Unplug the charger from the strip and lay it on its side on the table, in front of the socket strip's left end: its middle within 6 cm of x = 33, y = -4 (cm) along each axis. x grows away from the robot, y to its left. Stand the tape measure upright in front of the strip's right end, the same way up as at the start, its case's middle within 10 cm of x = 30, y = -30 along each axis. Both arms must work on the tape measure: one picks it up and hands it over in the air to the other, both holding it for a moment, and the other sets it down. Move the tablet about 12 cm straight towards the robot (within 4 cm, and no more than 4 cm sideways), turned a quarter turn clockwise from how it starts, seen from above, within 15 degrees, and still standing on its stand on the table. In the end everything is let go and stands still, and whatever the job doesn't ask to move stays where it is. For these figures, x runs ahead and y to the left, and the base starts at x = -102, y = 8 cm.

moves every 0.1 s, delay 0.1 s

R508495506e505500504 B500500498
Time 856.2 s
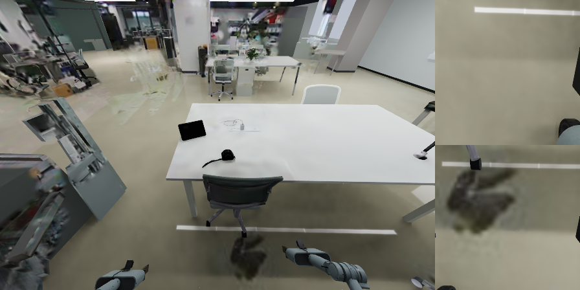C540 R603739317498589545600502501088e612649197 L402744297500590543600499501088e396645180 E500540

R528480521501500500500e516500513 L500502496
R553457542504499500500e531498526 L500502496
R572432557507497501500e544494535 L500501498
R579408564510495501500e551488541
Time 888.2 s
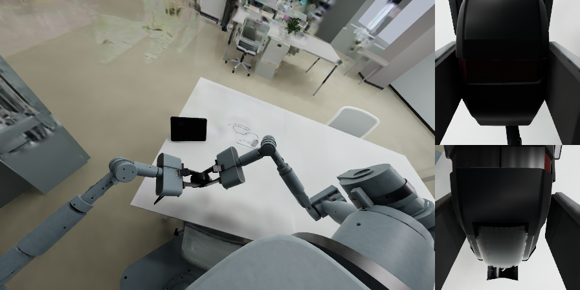C552 R528659312445583489480500598044e640630279 L519658310582555516519501402045e415624220 E466560

R500500500500500500484
R500500500500500500492
R500500500500500500492
R500500500500500500492
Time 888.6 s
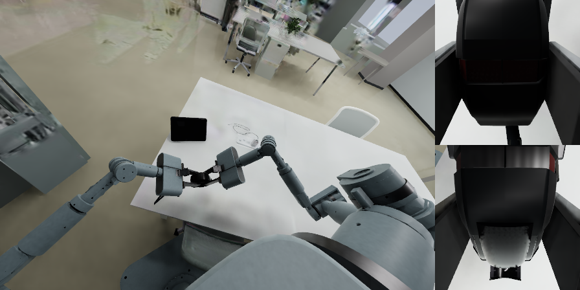C552 R528659312445583489480500598044e640630279 L519658310582555516519501402045e415624220 E466560

hold
hold
hold
L500500500500500500531
L500500499500500500531
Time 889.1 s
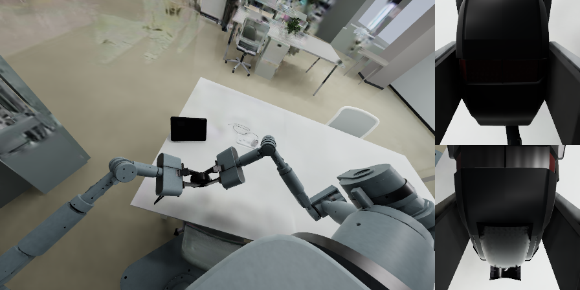C552 R528660312445583489480500598044e640630279 L519658310582555516519501402059e415624220 E466560

L500500499500500500517
hold
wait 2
L495497499
L490494498
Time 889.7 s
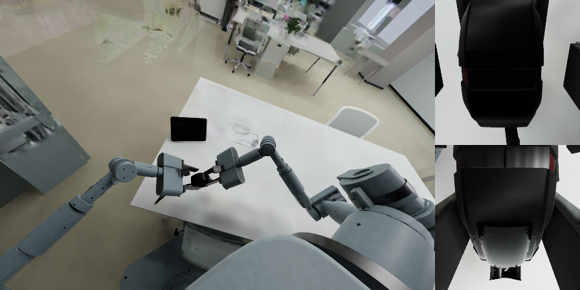C552 R528660312445583489480500598044e640630279 L520656310582554516519501402076e415624219 E466560

L492496499
L492495499500500500513
L489493498500500500513e499503495
L487492499e499504494
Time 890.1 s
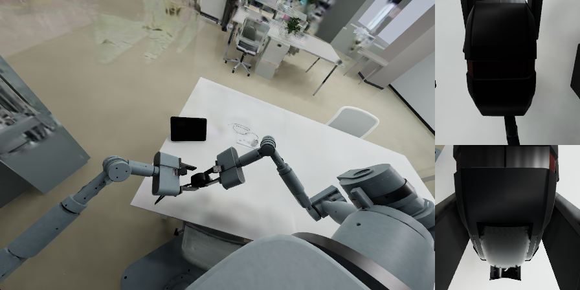C552 R528660312445583489480500598044e640630279 L515654309582555516519501402088e413624219 E466560

L489492498
L492494498
L495498500
L498499500
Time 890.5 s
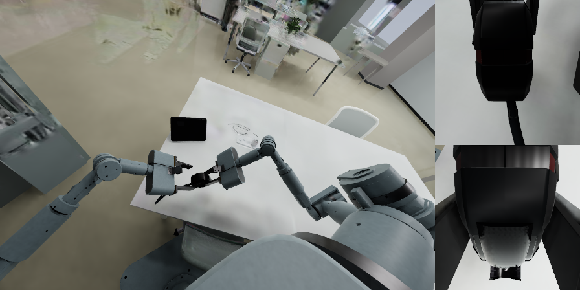C552 R528660312445583489480500598044e640630279 L512652309582555516519501402088e412625217 E466560

hold
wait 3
L495502504500497500500e499502496
L480506514499489499500e497509485
L457512524498479498500e494516471
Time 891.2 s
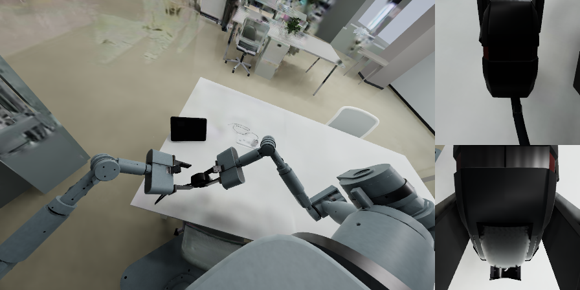C552 R528660312445583489480500598044e640629279 L508652312581554522526501403088e410627213 E466560

L433517530498471498500e490522457
L410520530498464498500e489523447
L389519523499460498500e489523438
L375515510501459498500e490519432
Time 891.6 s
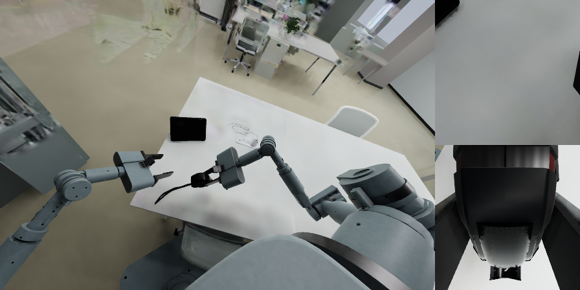C552 R528660312445583489480500598044e640629279 L470658325561552559571497430088e407635193 E466560

L369507496503461498500e490514430
L372499483505465500500e491509433
L385490474507469501500e493504439
L406485471507476502500e494500447
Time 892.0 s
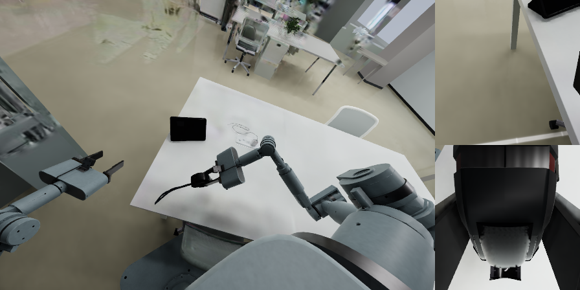C552 R528660312445583489480500598044e640629279 L417656320522544587597499476088e403640168 E466560

L433485474505483503500e496498461
L461488483504491502500e498498477
L486496492502497501500e499499490
L498500498
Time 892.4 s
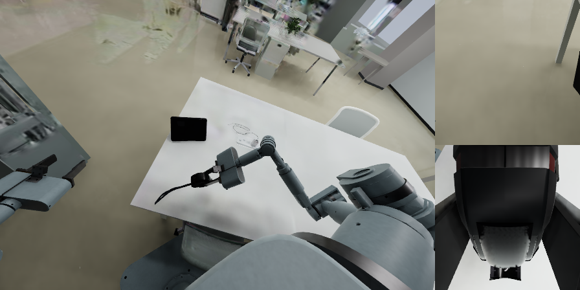C552 R528660312445583489480500598044e640629279 L398652313507540592600502492088e402639155 E466560

hold
hold
hold
R503501505e500500499
R510504518500503499490e501499498
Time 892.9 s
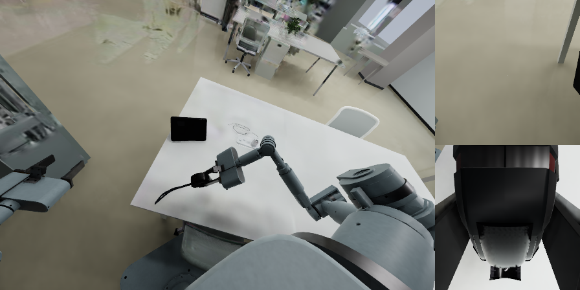C552 R529661313445583489480500598044e640629279 L397652312506540592600502493088e402639155 E466560

R522508536501506498490e503499496
R536511551502507498490e504498494
R550514561501509497490e506497493
R565516565501511497490e507496493
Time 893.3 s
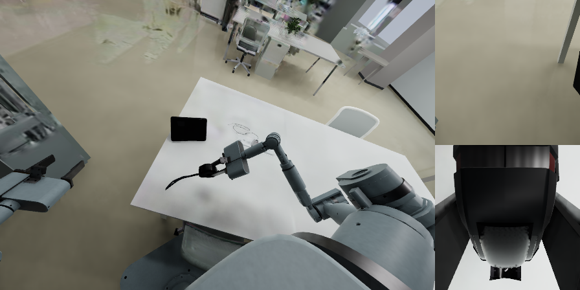C552 R543665332447585496490499599044e642629277 L397652312506540592600502493088e402639155 E466560

R580518565501513497490e508496490
R593519559499513497490e509495490
R603519550498513498490e510494492
R609516538499513499490e511493490
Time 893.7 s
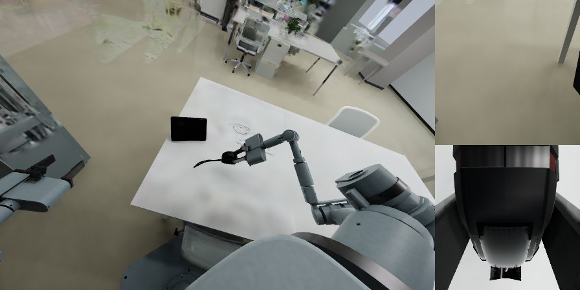C552 R575672355450586504505499600044e644627274 L398652312506540592600502493088e402639155 E466560

R610515525499513500490e512493490
R608514512499513501490e512492491
R601510501499511502490e512492492
R591509492499510503490e512491493
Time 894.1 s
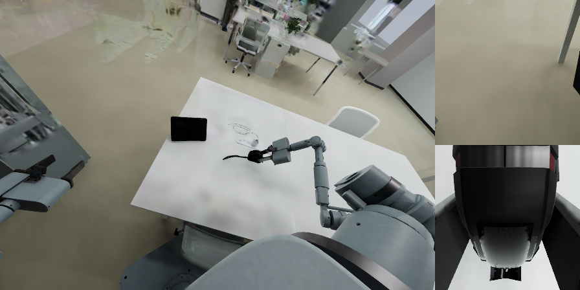C552 R626679364451586512524500597044e650624270 L398652312506540592600502493088e402639155 E466560

R578506487500509504490e511492493
R565504484501508504490e509493493
R551503485501506504490e508494494
R536502488501504503490e506495496
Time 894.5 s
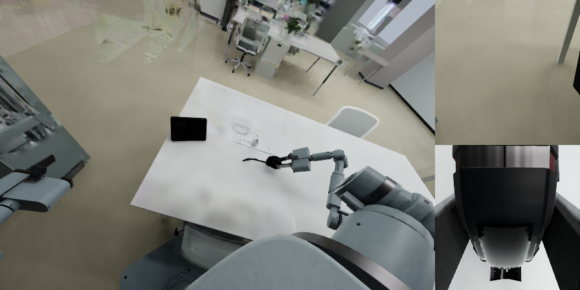C552 R651681360448583518534501594044e653621268 L398652312506540592600502493088e402639155 E466560

R520500493501503501490e503497497
R507500498e501499498
hold
hold
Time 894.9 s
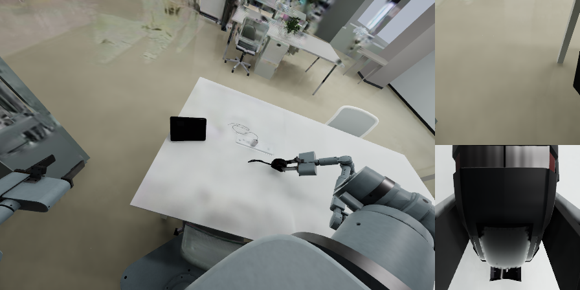C552 R659681357447582521537500593044e655620267 L398652312506540592600502493088e402639155 E466560

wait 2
R500503500
R500507500
R500511499
R499514499
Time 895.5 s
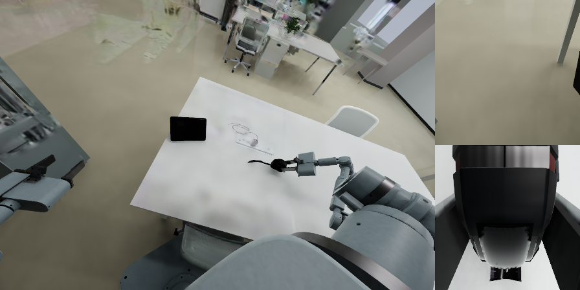C552 R659684357447582521537500593044e654620267 L398652312506540592600502493088e402639155 E466560

R499512499
R499508500
R500506500
R500505500
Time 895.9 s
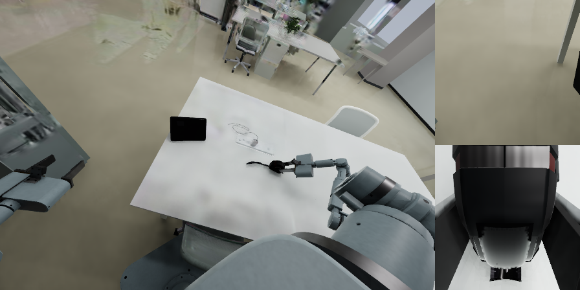C552 R659688357447582521537500593044e653621267 L398652312506540592600502493088e402639155 E466560

R500505500
R499504500500500501533
R499501500500500501533
R500500500500500500518
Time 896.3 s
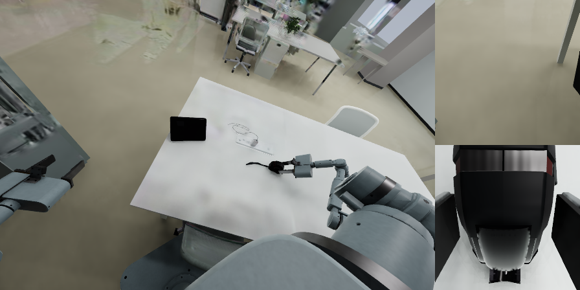C552 R658688357447582521536500593076e653621267 L398652312506540592600502493088e402639155 E466560

hold
hold
hold
R501495499
R502489499
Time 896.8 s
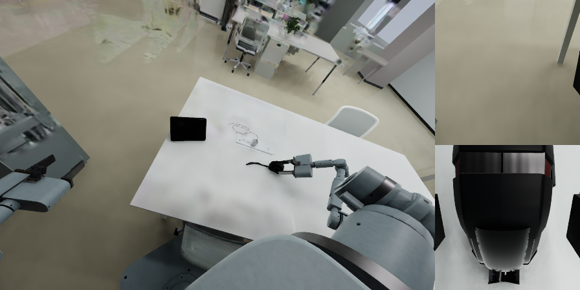C552 R658688357446582521536500593076e653621267 L398652312506540592600502493088e402639155 E466560

R503486499500500500508
R503486499500500500508
R503486499
R503487499
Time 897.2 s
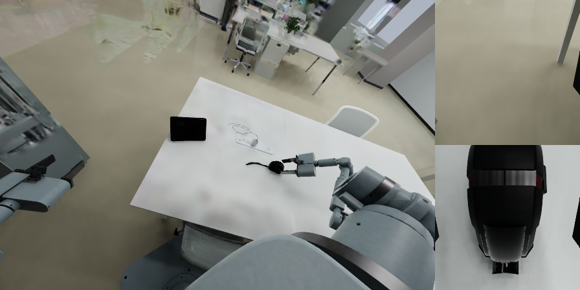C552 R659682357446582521536500593083e655620267 L398652312506540592600502493088e402639155 E466560

R503487500500500500505
R502487500500500500505
R503486499
R503487499
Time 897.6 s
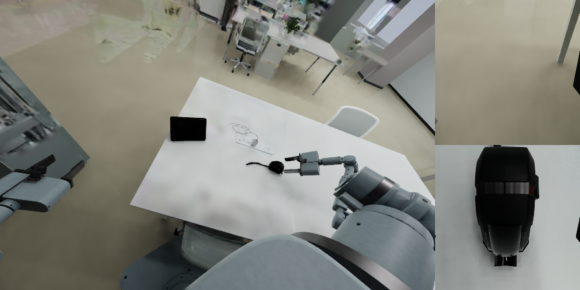C552 R660677356446582521536500593088e656619267 L398652312506540592600502493088e402639155 E466560

R502493500
hold
hold
hold
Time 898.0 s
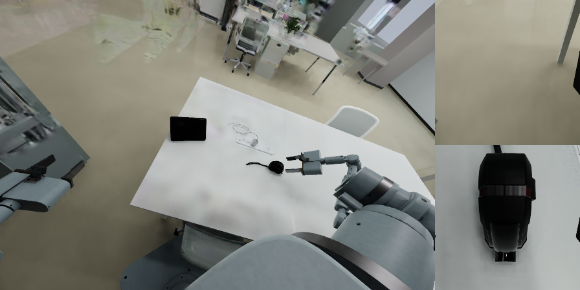C552 R661674356446582521536500593088e656618267 L398652312506540592600502493088e402639155 E466560

R494502503500500501500e498501502
R479507510499501505500e493505506
R458514521499502510500e486511513
R437518530499503514500e478515518
R418518538497504518500e471518524
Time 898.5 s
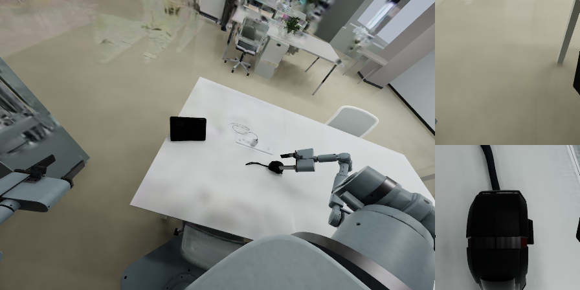C552 R645679365437575522539506592088e651622272 L398652312506540592600502493088e402639155 E466560

R403516543496504521500e466518531
R392510547494504522500e461517535
R384504548492504522500e458514539
R381496548491503521500e455510542
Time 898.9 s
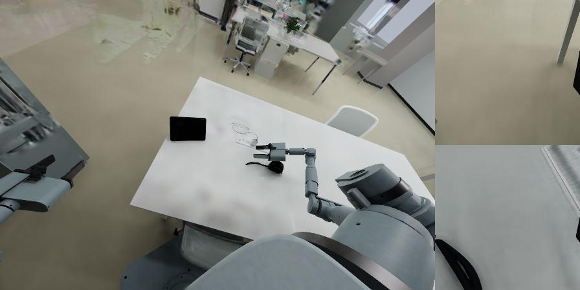C552 R601684384418553521541528587088e636628286 L397652312506540592600502493088e402639155 E466560

R382489546490502519500e454505545
R388483544489502517500e455499545
R396479540489501515500e457495544
R407476536490501512500e460490541
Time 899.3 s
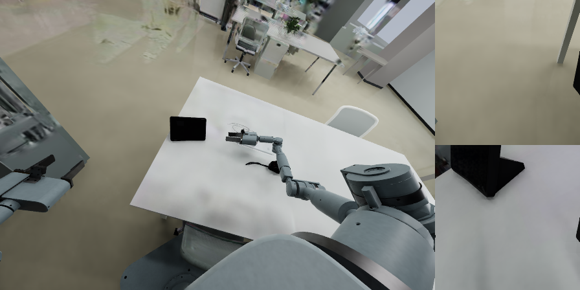C552 R554678402408534518534552579088e618628303 L397652312506540592600502493088e402639155 E466560

R420476532490501509500e464488536
R434478528491501506500e469487532
R449480524493501504500e475488525
R464485517496501503500e482490518
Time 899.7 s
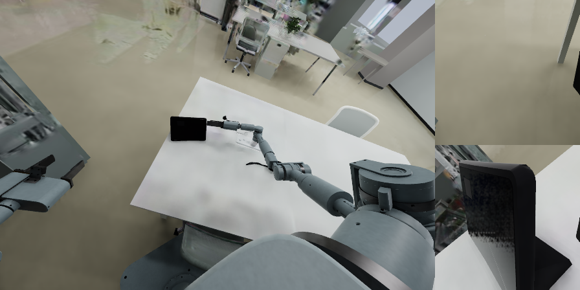C552 R528670412405527516530564571088e606624315 L397652312506540592600502493088e402639155 E466560

R480491509498501501500e490495509
R493496503e496498503
hold
hold
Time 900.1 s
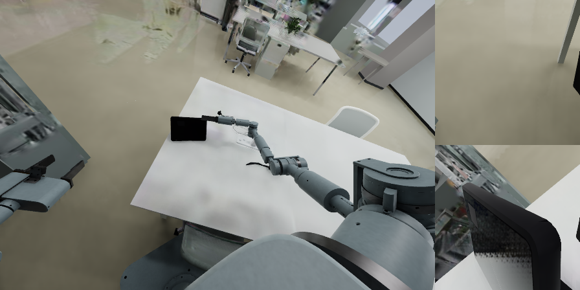C552 R521667416405526516530567568088e602622319 L397652312506540592600502493088e402639155 E466560

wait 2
R495503499
R491506497
R488506496
R488507497
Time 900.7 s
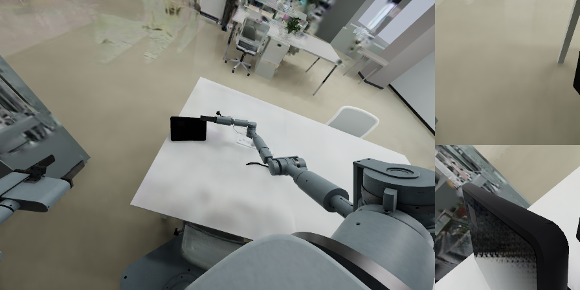C552 R518668415405526516530567568088e600623319 L397652312506540592600502493088e402639155 E466560

R488507497
R489505497
R489505497499500501500
R489506497
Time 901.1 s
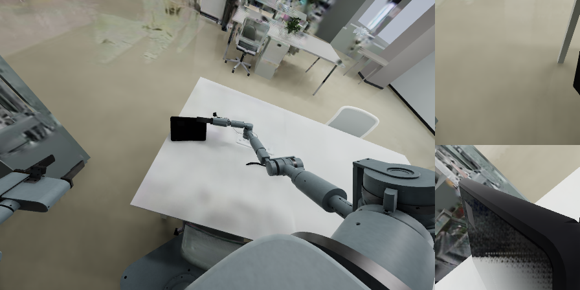C552 R514671414405526516530567568088e597623319 L397652312506540592600502493088e402639155 E466560

R488507497
R490506497
R491505497
R491505498
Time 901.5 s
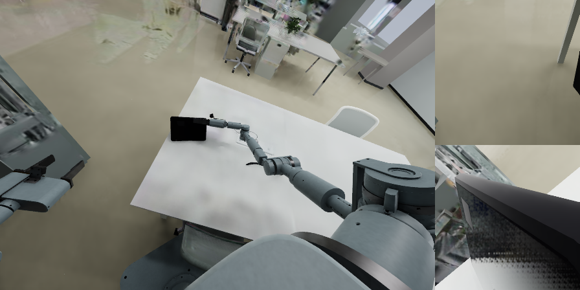C552 R509674413405525516530568568088e594623319 L397652312506540592600502493088e402639155 E466560

R495502499500501500491
R498500500500501500491
R500501499500500500482
R500500500500500500482
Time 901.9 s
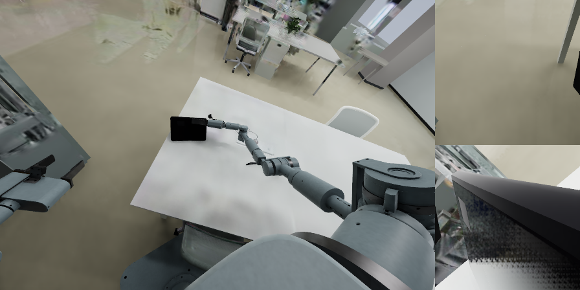C552 R507675412405526517530567567071e593624318 L397652312506540592600502493088e402639155 E466560

R500500500500500500482
R500500500500500500482
R500500500500500500482
R500499500500500500482
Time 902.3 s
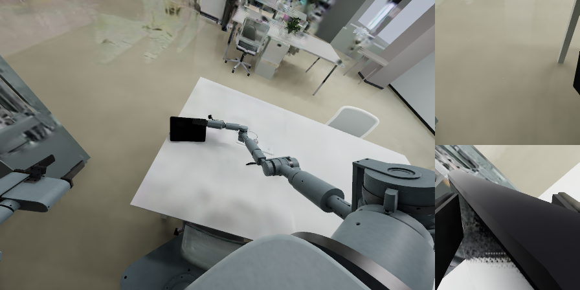C552 R508676412405526517531568567049e593624318 L397652312506540592600502493088e402639155 E466560

R500500500500500500482
R500500500501500500482
R501500500501500500482
R501501500501499500482
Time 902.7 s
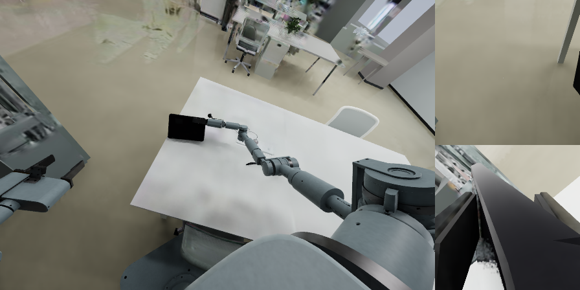C552 R506673412404523517528569567029e593623318 L398652312506540592600502493088e402639155 E466560

R500501500501499499482
R501501501501500499483
R501502500501500499491
R501502499501500499491
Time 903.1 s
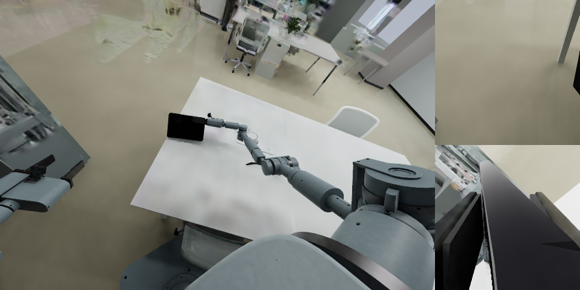C552 R506672412404523516528569567027e592623318 L397652312506540592600502493088e402639155 E466560

R501497499501500499491
R501493500
R501490500
R501488500500500500484
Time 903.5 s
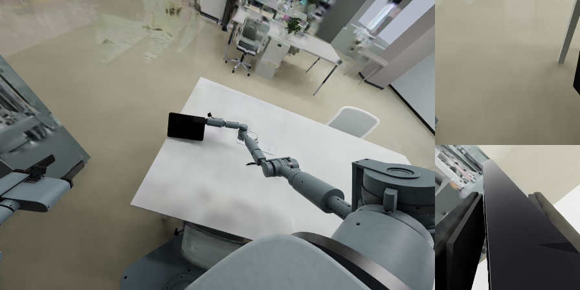C552 R506670412404525516529568568023e594625317 L397652312506540592600502493088e402639155 E466560

R502487500500500500485
R502491500500500500487
R501492500499500500488
R500488500500500500493
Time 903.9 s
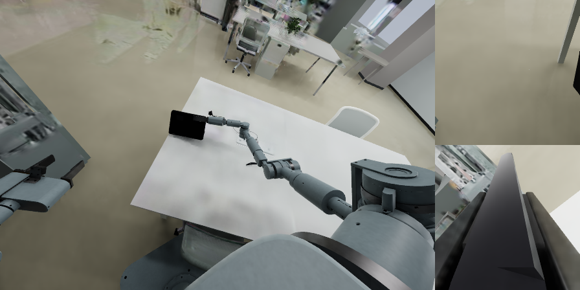C552 R507667412405526516530567568016e595626315 L397652312506540592600502493088e402639155 E466560

R501486500500500500493e499503495
R501490500499500500493e498502496
R501490501
R500487500
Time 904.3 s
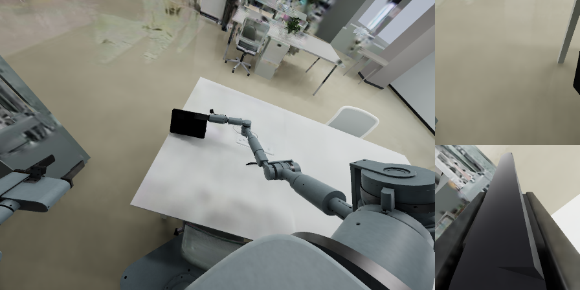C552 R507663412405527516530567568016e596626314 L397652312506540592600502493088e402639155 E466560

R500485500
R500490500
R501496500
hold
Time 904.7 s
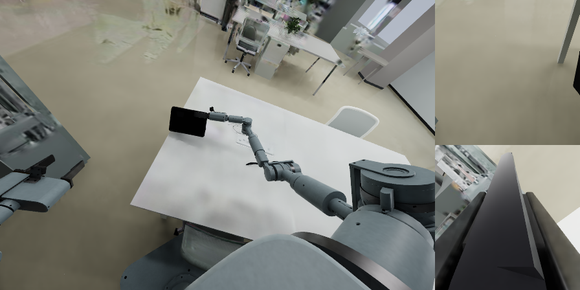C552 R507659412405526516530567568016e596627314 L397652312506540592600502493088e402639155 E466560

hold
hold
hold
R500500501e500501498
R499501503501502500490e501502497
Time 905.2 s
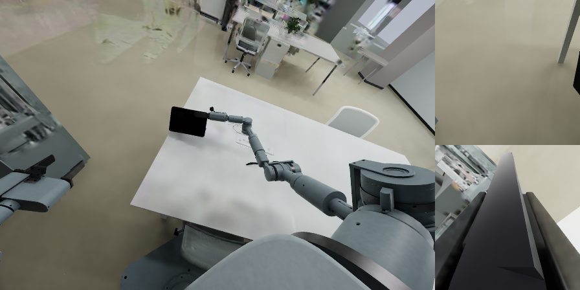C552 R507659412405526516530568567016e597627313 L397652312506540592600502493088e402639155 E466560

R498502506502504499490e502503495
R497505507502505497490e502504495
R495505509503506497490e502504494
R494505510504506497490e503504493
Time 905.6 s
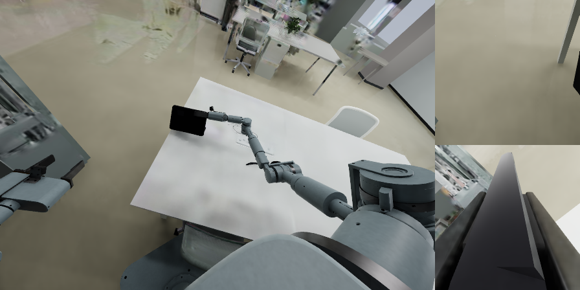C552 R506661416407529525538564567016e598628311 L397652312506540592600502493088e402639155 E466560

R493505510505507497490e504505492
R492504510505508497490e505506490
R490503508505509497490e505507489
R489501506506510498490e505507487
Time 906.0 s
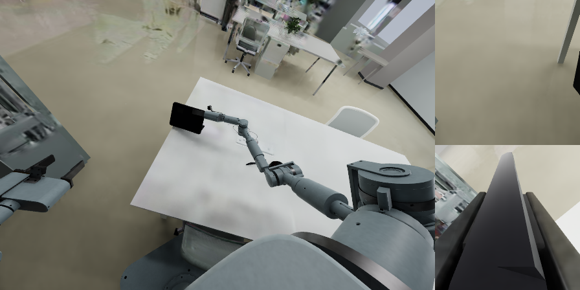C552 R503662421413530539549556567016e600630308 L397652312506540592600502493088e402639155 E466560

R488500503506510498490e506507487
R488498500506510499490e507507487
R487496496506510500490e507507486
R486496491506510501490e507507486
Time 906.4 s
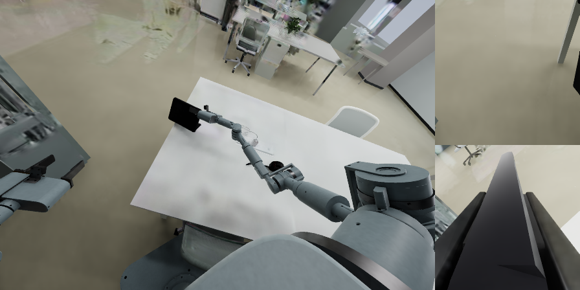C552 R498660423421526555560549563016e603633302 L397652312506540592600502493088e402639155 E466560

R487495487505509502490e508507485
R488493483504509502490e508506485
R489493478504510503490e509506484
R490494473504510504490e510506484
